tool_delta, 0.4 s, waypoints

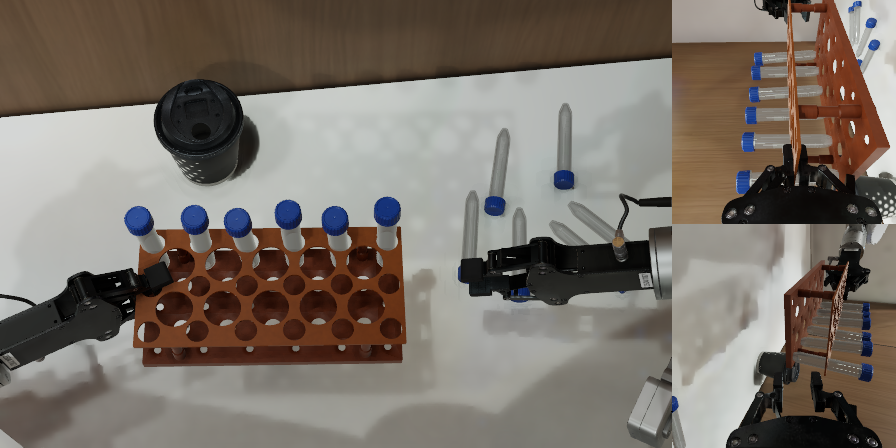R 123 788 316, -94 33 6, -33 -94 1, 26. L -145 771 307, 90 1 44, -1 100 0, 4. Camera 970, 0 91 42, 100 0 0

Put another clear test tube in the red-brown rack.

R454457504552494499499 L500500500500500500496
